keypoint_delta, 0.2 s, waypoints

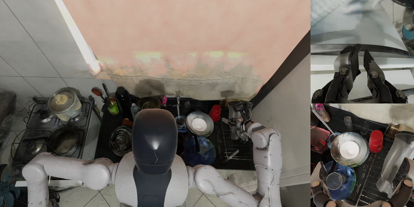R 447 891 457, -26 58 77, 94 -1 33, 121. L -691 1292 28, -26 93 26, -91 -14 -39, 3. Camera 1280, -1 85 52, 100 1 0

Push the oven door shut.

L501547511504501503495499500
